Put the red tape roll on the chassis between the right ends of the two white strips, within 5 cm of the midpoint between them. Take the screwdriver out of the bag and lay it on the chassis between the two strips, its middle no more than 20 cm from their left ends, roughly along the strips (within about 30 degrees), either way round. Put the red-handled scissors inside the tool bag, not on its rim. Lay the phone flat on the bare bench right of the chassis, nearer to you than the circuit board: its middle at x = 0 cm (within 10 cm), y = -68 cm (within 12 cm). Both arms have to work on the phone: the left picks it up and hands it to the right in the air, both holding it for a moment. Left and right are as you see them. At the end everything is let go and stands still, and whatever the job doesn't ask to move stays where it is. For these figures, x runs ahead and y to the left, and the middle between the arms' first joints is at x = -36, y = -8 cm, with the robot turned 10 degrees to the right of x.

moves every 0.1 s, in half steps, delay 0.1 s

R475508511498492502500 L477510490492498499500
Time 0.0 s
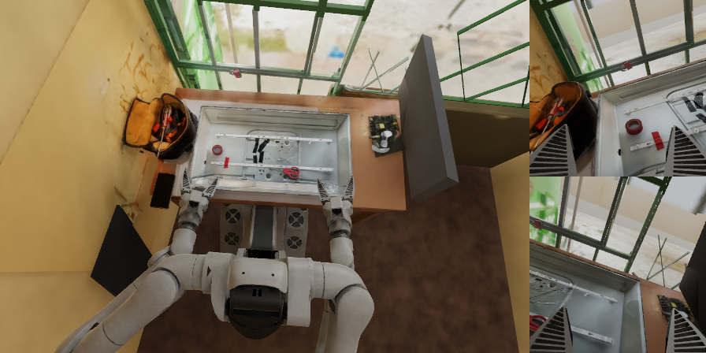C571 R573751336504531595594466507119e538721176 L439758343505536593596525486119e381693203

R448514524494482505500 L453520479483494496500
R416522539493472507495 L425540460471490493500e544464423
R397524552493464507495 L404550450465488492500e557470415
R382528557490460505493 L385554444461486490500
R378526562489458505500 L385554444461486490500
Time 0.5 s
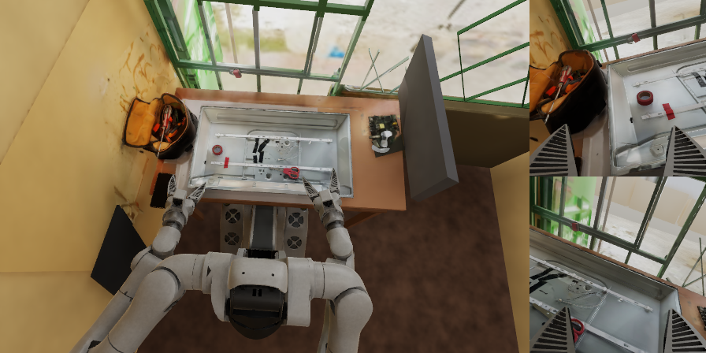C571 R554757343482538591591472530113e547734185 L422766336502554584598517487119e387687192

R380524564488458503494 L383558444461488490500e515508486
R382522565490458503500 L385556446459492490500e497522506
R380522565490456501494 L384554450461492490500
R382522565488458501500 L390554456461494490500
R387520567488458499494 L413574475467496492500e449508570
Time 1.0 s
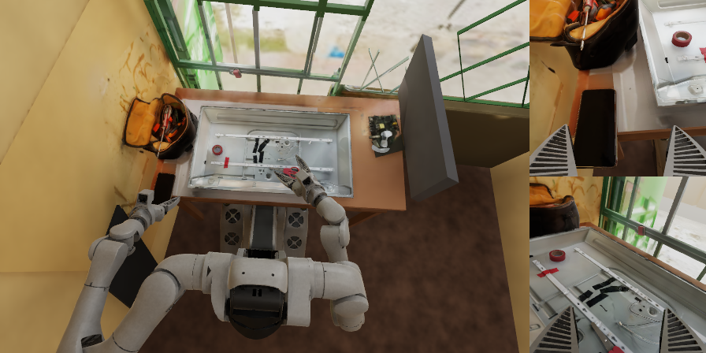C571 R522766356448547571574482565103e565754219 L393780322502580560600504492119e387685193

R389520567490458497500 L436592499475498493500e452526578
R391520568489458495495 L466570520488498497500
R391520568489458495500 L485548528
R391516572491458495494 L496522521
R389516573491458495495 L493502513
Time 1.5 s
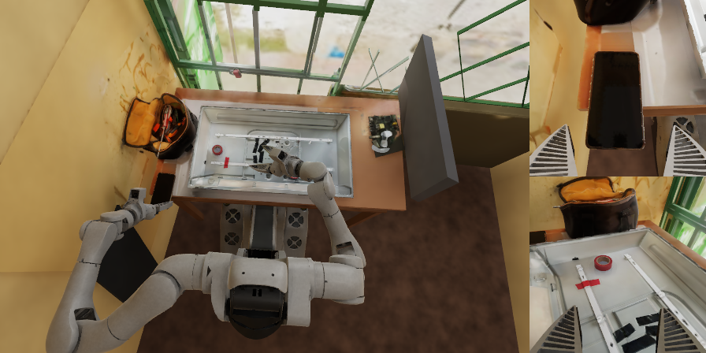C571 R491776369427555539542492590094e570755260 L383798321504588547600498494119e378688207

R389516573491460495494 L496498504
R387516571491460495500 L496498504
R390524558496470496500e435424620 L496498504
R393532550500480496500e427430587 L496498502
R424532537502492498500
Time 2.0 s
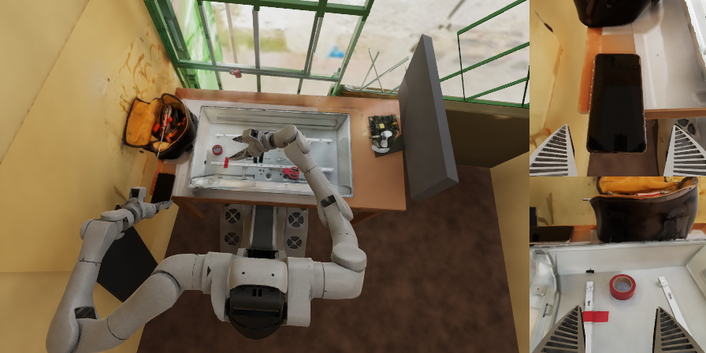C571 R463786382421561509511500599087e558741293 L382798322504588547600499494119e378688207

R444520520
R470514503
R488502499
hold
hold
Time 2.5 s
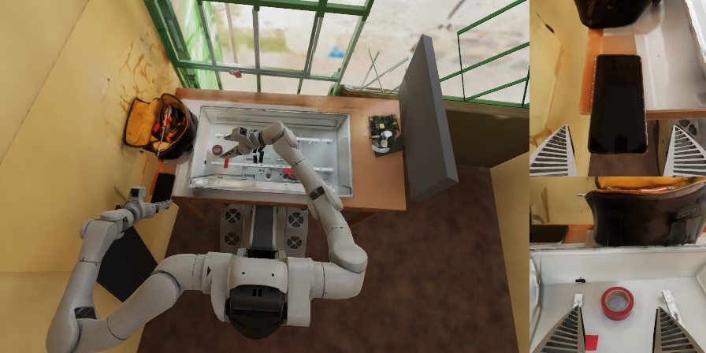C571 R453791385421561507509499600087e549736298 L382798322504588547600499494119e378688207

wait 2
R482512502
R468526502
R462528500
R464526502
R476518503
R486508502
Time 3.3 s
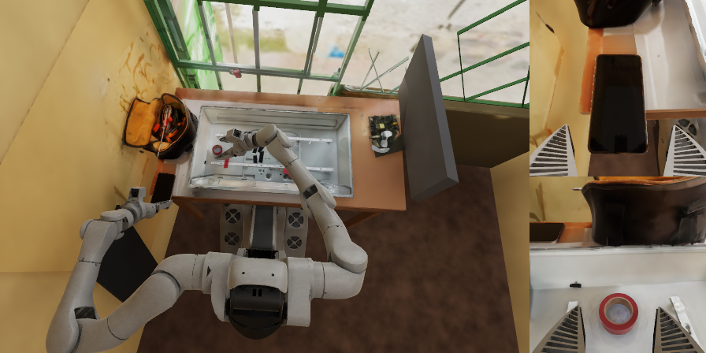C571 R446797385421561507509499600087e543734298 L382798322504588547600499494119e378688207

R494502501500498500460
R498500500500498500460
R500500500500500500460
R498500498500500500460
R500502498500500500460
